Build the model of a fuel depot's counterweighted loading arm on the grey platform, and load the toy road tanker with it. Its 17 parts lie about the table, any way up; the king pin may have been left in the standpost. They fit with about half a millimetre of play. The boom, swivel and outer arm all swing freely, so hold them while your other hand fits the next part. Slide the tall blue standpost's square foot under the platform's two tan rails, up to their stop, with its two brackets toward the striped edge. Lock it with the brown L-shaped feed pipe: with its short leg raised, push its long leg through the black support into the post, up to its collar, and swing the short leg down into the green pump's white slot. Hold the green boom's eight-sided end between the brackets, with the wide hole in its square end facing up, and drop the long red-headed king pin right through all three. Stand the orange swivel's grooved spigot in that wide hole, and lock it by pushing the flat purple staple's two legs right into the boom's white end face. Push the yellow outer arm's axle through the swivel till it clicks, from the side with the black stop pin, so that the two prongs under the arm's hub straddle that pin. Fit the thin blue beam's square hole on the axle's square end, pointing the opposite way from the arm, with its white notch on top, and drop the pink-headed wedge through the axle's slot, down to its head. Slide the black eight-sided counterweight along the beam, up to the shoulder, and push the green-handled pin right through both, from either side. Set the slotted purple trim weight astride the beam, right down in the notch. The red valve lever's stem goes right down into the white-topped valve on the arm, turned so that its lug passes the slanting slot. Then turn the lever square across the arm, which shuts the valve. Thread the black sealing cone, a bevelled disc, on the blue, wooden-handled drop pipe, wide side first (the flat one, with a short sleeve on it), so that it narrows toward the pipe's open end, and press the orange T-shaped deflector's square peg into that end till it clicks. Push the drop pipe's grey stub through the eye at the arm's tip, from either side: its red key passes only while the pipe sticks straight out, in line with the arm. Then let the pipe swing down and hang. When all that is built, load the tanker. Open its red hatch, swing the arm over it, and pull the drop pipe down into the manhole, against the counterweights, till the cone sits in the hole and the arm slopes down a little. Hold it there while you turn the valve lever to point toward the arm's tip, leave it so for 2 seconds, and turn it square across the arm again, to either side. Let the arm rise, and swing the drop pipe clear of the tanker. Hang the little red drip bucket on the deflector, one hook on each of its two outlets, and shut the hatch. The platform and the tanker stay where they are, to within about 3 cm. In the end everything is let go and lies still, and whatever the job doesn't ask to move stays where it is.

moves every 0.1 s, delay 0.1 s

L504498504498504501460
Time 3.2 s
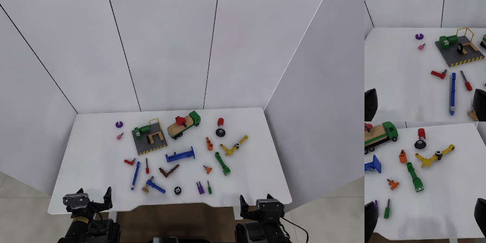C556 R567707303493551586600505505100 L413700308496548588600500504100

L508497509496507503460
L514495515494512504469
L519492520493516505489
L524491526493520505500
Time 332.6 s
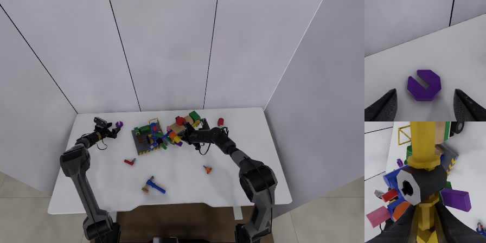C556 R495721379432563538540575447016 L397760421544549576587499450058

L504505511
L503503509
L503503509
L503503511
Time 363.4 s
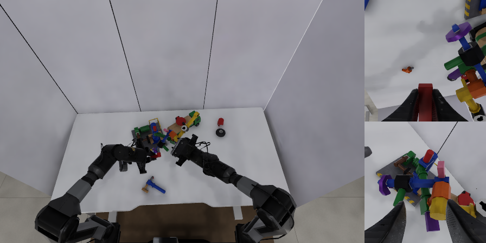C556 R490707362441548565550459576040 L466710345552581528484477596013

R494499496503497501500
R495499496
R496499497500500503500
R496499497
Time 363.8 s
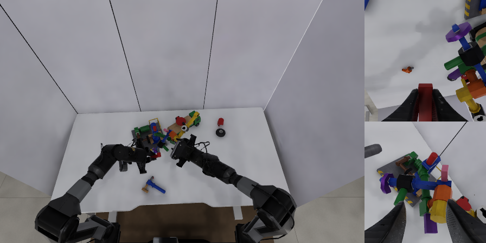C556 R489707361440548564545455577040 L466710345552581528484477596013

R496499498
R497499498
R498499499
hold
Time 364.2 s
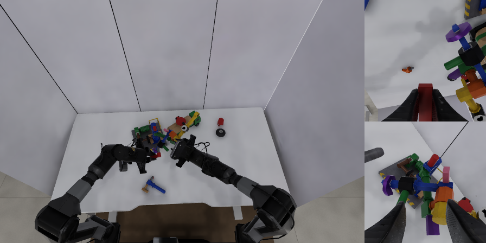C556 R488706361439547563545455577040 L466710345552581528484477596013

R498500497505496496500
R497499495510491492500
R496498493515488489500
R496497492517487488500
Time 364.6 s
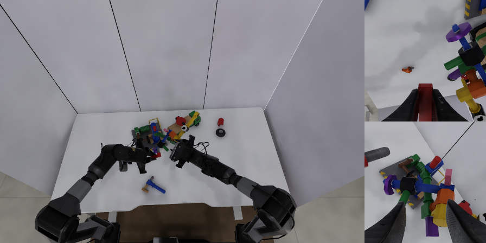C556 R488706360437547562540450577040 L466710345552581528484477596013

R496497492518486488500
R496498492518487488500
R496498492517488489500
R496498492517488489500
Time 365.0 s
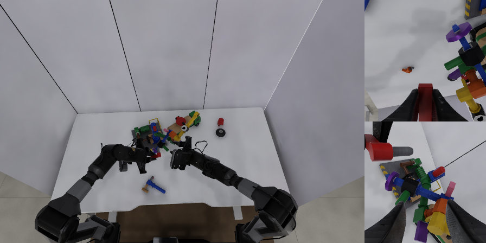C556 R486706357434544560518432571040 L466710345552581528484477596013

R497497492517488489500
R497497492517488490500
R497497492517488490500
R496497492518488489500
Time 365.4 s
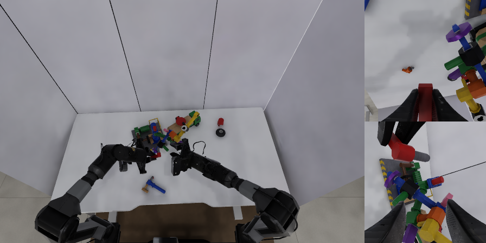C556 R485705355431542559500419558040 L466710345552581528484477596013

R496497491518488489500
R497497491518488490500
R497498491517488490500
R497498491518488490500
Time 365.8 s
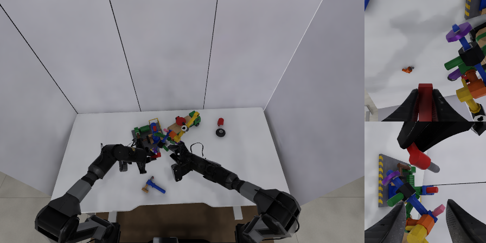C556 R483704352427539556481410538040 L466710345552581528484477596013

R496498491518488490500
R496498490519488490500
R497498490518488490500
R497499490519488490500
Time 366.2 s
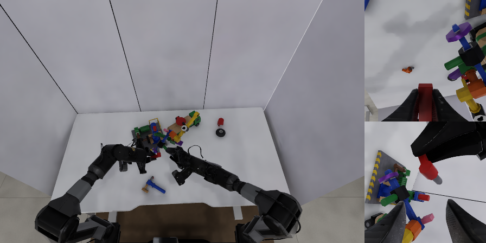C556 R482703348424537553466407517040 L466710345552581528484477596013

R497499490519488490500
R497499489519488491500
R498499492513492494500
R498499493512493494500
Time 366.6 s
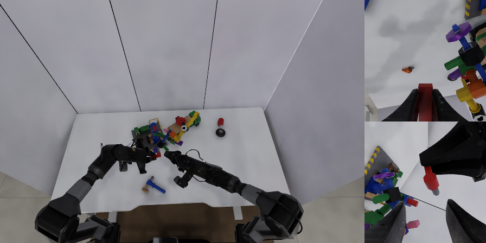C556 R481703345421536550457410497040 L466710345552581528484477596013

R498500493512492494500
R498500493511493494500
R498500493512493494500
R498500493512493494500
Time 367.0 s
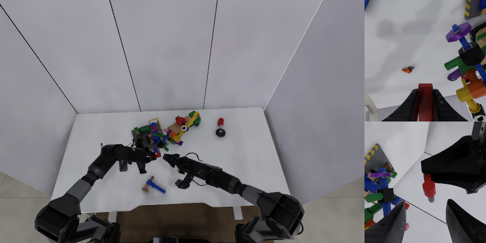C556 R480703343419535548452414482040 L466710345552581528484477596013

R499500495509495496500
R500500498504497498500
hold
hold
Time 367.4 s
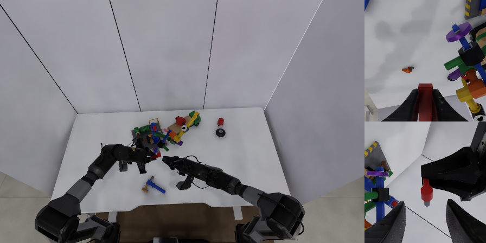C556 R479703341418535546450418472040 L466710345552581528484477596013

hold
hold
hold
R493502504500501499490
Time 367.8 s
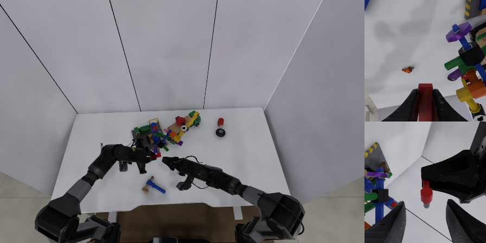C556 R479703341418535546449419472040 L466710345552581528484477596013

R487505508500501498490
R488504508500501498495
R487507509500501497500
R487508509500502497500
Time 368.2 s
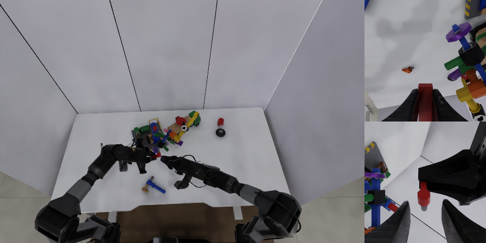C556 R476703342418535546449419471031 L466710345552581528484477596013

R487508509500502498500
R489507508
R490507508
R490506507
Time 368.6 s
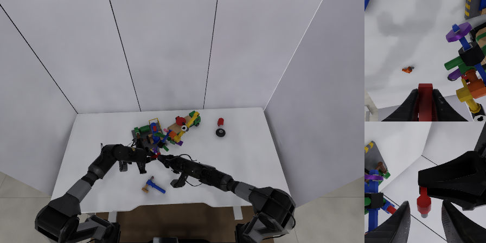C556 R473704344419535547448419471031 L466710345552581528484477596013

R492505505
R492505505
R492506505
R493506505
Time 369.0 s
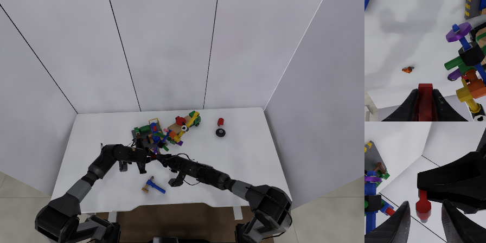C556 R471705346419535547448419472031 L466710345552581528484477596013

R495504503
R497503502
R497503502499500499469
R498503502499500499469
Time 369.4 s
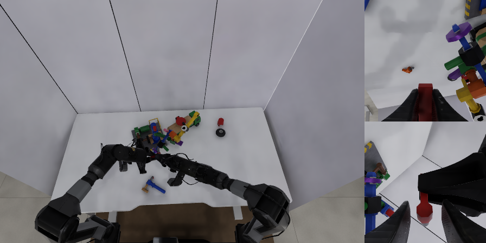C556 R471706346419536547448419472024 L466710345552581528484477596013

R497503502500500499483
R497502502500500499486
R498501501500500499486
R499501501500500499486
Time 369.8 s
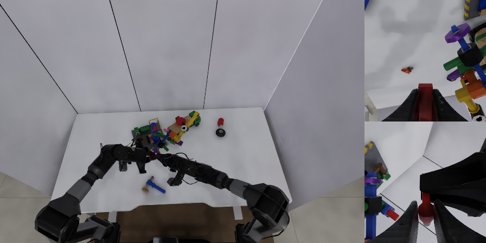C556 R470706346419536547448419472015 L465710346552581528483477596013

hold
L502500499
L502500499
L502500499
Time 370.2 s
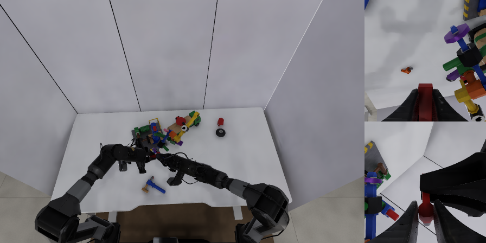C556 R470706347420537547447420472015 L465710346551581529483477596013

L502500499
L502500499
L502500499
hold
L500500500
L499500501500499500490
L499500501500499500516
L499500501500500500516
L499500501500500500512
L497500503
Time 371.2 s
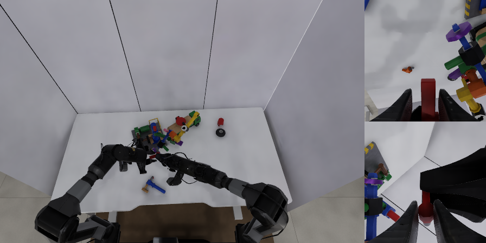C556 R470707347420537547447420473015 L466710345552581528484477596027

R501498499 L496501503
L496501503
L496501503
L497501503
L497501502
L498500502
hold
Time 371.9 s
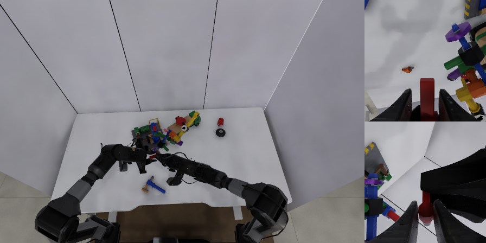C556 R470707347420537547447420473015 L466710346552581528484477596027

hold
hold
hold
hold
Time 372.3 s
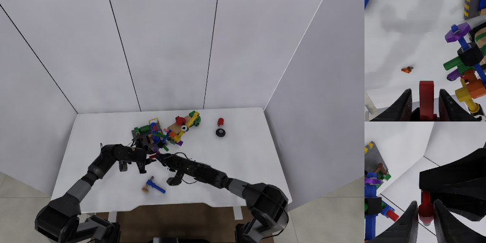C556 R470706347420537547447420472015 L465710346552581528483477596027

hold
L500500500500500500482
L500500500500500500482
L500500500500500500491
hold
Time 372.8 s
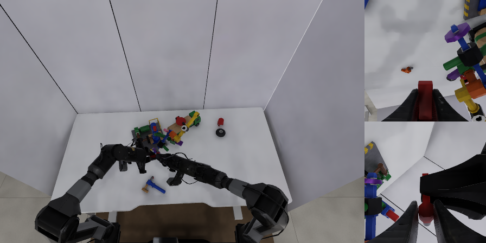C556 R470706346420537547447420472015 L465710346552581528483477596013

hold
hold
L500500500500500500490
hold
hold
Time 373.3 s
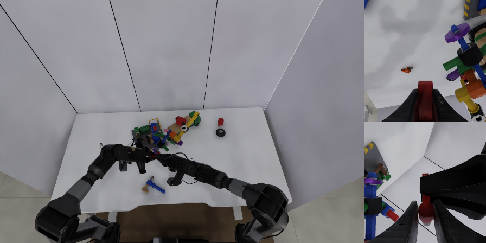C556 R470706346420537547447420472015 L465710346552581528483477596013

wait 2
R500501500500500500514 L500500500500500500504
R500501500500500500508
R500500500500500500506 L500500500500500500490
hold
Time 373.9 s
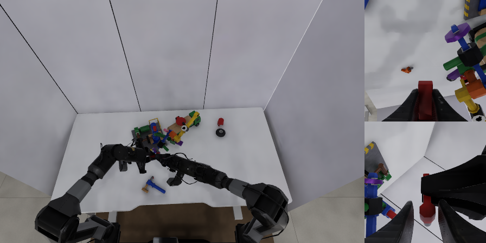C556 R470707346420537547447420472023 L465710346552581528483477596013

L500500500500500500504
hold
R499499501 L500500500500500500490
R497499502
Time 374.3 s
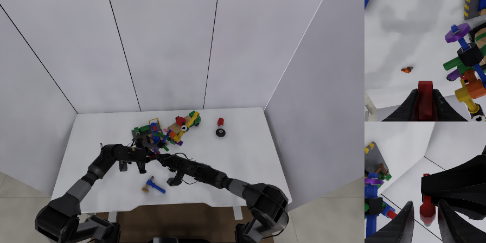C556 R470707346420537547447420472023 L465710346552581528483477596013

R496500502501499500500
R495501503
R495500503
R495500503
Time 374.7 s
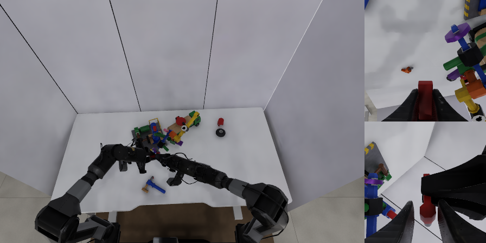C556 R470707347420537547447420472023 L465710346552581528483477596013

R496499502502499500489
R496500502502499500489
R496500502502499499494
R497500502
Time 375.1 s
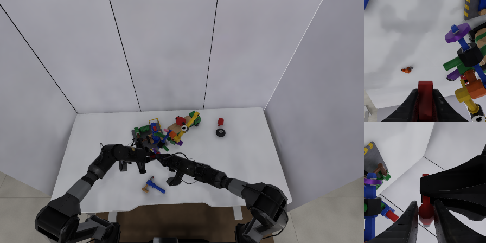C556 R469707347420537547447420471015 L465710346552581528483477596013

R498501502
R498500501
R499500501501500500485
R500500500500500500485
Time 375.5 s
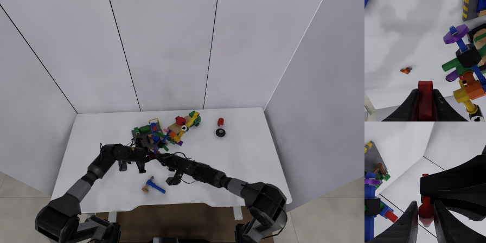C556 R469707347420537547447420471015 L465710346551581529483477596013

R500500500501500499486
R500501500500500500486
R500500500500500500486
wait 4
L501500499500500500516
L501501499500500500516
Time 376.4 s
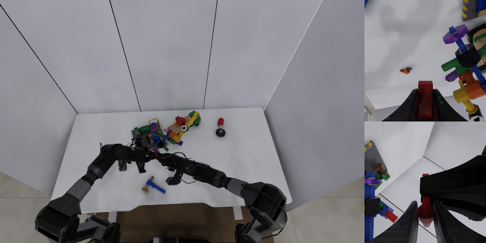C556 R469707347420537547447420471015 L465710346551581529483477596016

L500500499500500500512
L497501501
L497501502
L497500501
L498500501
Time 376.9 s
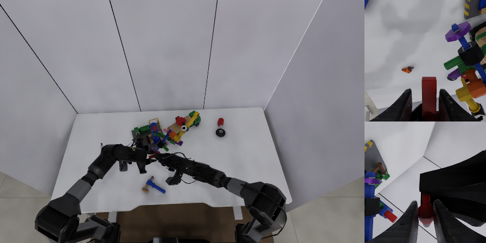C556 R469707347420537547446421470015 L466710346552581528484477596027

hold
hold
hold
hold
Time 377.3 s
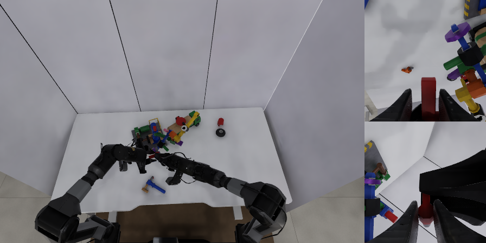C556 R469707347420537547447421471015 L465710346552581528483477596027

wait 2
R505499500498502500490 L493491497501502501509
R509498501495505501490 L486481495503504503509
R515496502491508502490 L487480497506510505505
R519497503489511502490 L492482501509515508500
R522498503487512503490 L498491506511519509500
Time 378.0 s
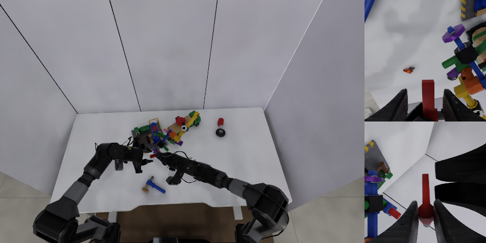C556 R471705348421538549447418477015 L462706345551582528489475596036

R523499504486513503490 L502497508512521510500
R523498504485514503490 L504502510513522511500
R523498505486514503490 L505504511513522511500
R523498505487514504490 L506503512513522511500
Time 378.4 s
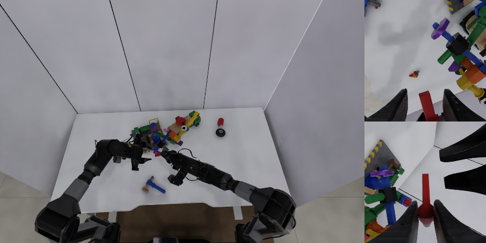C556 R477703348427542554449414497015 L462705347549583528511463592036

R522498505487514504490 L507503513513522511500
R521499505486514505490 L507502513513522511500
R520499505486514505490 L507502514514522510500
R519498506486514506490 L506502514514522510500
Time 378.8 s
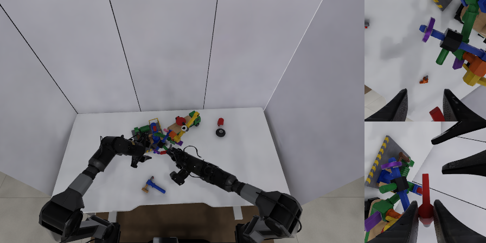C556 R484702350433546558454413517015 L463707350546585526539454580036

R518496506487514506490 L507502514514522510500
R517494506487515506490 L507502515514522510500
R516492507488515507490 L507501515515522510500
R514491508489514507490 L507501515515522510500
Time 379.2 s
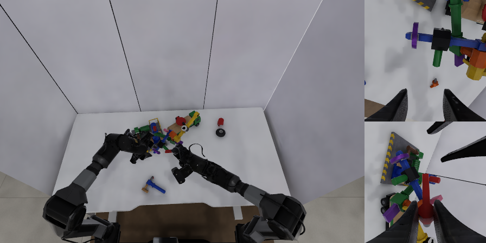C556 R489702351440551561465414537015 L464709354544586527560450562036

R513491508489514507490 L508501515515521510500
R512491508489513507490 L508501515514521510500
R511492508488514507490 L508501515514522511500
R510493508488514507490 L508501515515522511500
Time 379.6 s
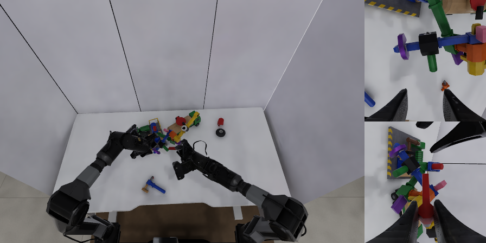C556 R492700353444554563474417549015 L465710357541586528575450543036

R509493508487514508490 L508501515515522510500
R508494509487513508490 L508501516515522510500
R507495509487513508490 L508501516515522510500
R505496509487512507490 L508501515515522510500
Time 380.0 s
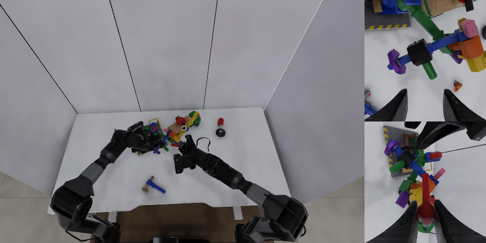C556 R495697355449558564490422562015 L467712360539587530587454518036

R504498509486512507490 L508501515514522510500
R503499510486512507490 L508500515514522510500
R503498510485512508490 L509500515515522510500
R502498510486512508490 L509500515515522510500
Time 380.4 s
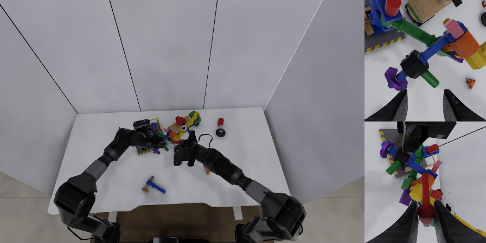C556 R496695358452562562505431572015 L468713364538587532593463491036

R501498509486512508490 L509501515515522510500
R500499509486512507490 L509500516515522510500
R500499510485511507490 L509500515515522510500
R500498510485511508490 L509500515515522510500
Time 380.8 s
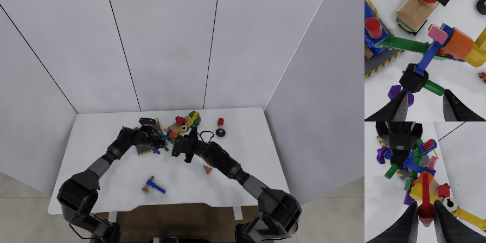C556 R496694360454566559520443579015 L469714367537586535591475466036

R499498510486510508490 L509500515514521509500
R499500507490507506490 L508499512511515506500
R499500506491506505490 L508498511510514506500
R499501506491506504490 L508498511510514506500
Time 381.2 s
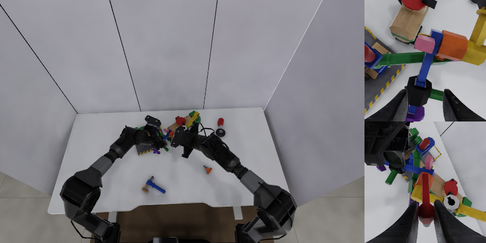C556 R496693363454570555533455583015 L470716371537585537583488446036

R499500506492505504490 L508498511510514506500
R500501504494504503490 L508498511510514506500
R500502503496502501490 L508498511510514506500
R500502502 L507498509508511504500
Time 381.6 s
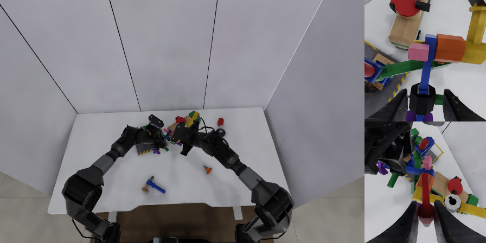C556 R496692364454572553538462584015 L471716373537585539576497435036

R500502502 L506497507506507502500
R500502502 L506497505504503501500
R500502502 L506496504503501500500
R500502502 L505496504503501499500
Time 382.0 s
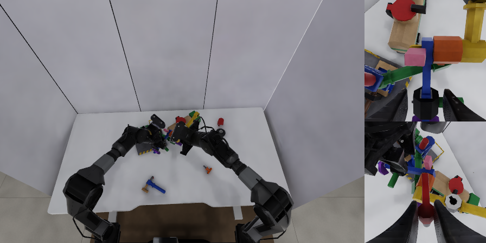C556 R495692364455572552539463585015 L472717374537584539571502429036

L505496504503501499500
L504497504
L503498502
L502499501
